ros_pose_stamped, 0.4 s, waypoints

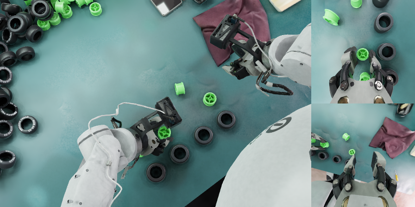R 311 -172 149, 49 16 -86, 32 -95 1, 48. L 283 51 22, -6 -64 -76, -100 9 0, 32. Camera 142 180 961, 23 -16 -96, -58 -81 0
right_pose: {position: {x: 0.3114, y: -0.1722, z: 0.1487}, orientation: {x: -0.950, y: -0.157, z: -0.266, w: 0.040}}
right_gripper: {position: 0.0478}
left_pose: {position: {x: 0.2833, y: 0.0509, z: 0.0222}, orientation: {x: 0.633, y: -0.694, z: 0.233, w: 0.253}}
left_gripper: {position: 0.0325}

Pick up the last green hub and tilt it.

right_pose: {position: {x: 0.3073, y: -0.2229, z: 0.1472}, orientation: {x: -0.951, y: -0.083, z: -0.298, w: 0.024}}
right_gripper: {position: 0.0475}
left_pose: {position: {x: 0.2839, y: 0.0507, z: 0.0312}, orientation: {x: 0.632, y: -0.698, z: 0.229, w: 0.247}}
left_gripper: {position: 0.0478}
